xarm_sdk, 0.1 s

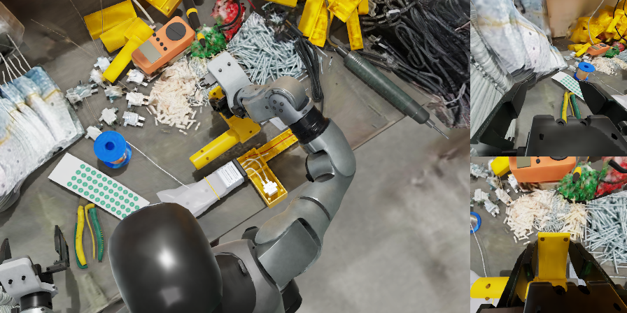R 324 -196 73, 54 18 -82, 18 -98 -10, 44. L 221 223 146, 93 -21 -29, -23 -97 -1, 82. Camera -6 -50 1048, 21 -11 -97, -46 -89 0
right.set_servo_cartesian([324.5, -196.4, 73.3, -173.1, -34.0, 6.4])
right.set_gripper_position(453)
left.set_servo_cartesian([220.9, 223.4, 145.6, -178.4, -72.9, -14.5])
left.set_gripper_position(850)

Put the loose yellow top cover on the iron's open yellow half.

right.set_servo_cartesian([311.3, -198.7, 75.9, -174.9, -33.6, 19.0])
right.set_gripper_position(287)
left.set_servo_cartesian([220.9, 223.4, 145.6, -178.4, -72.9, -14.6])
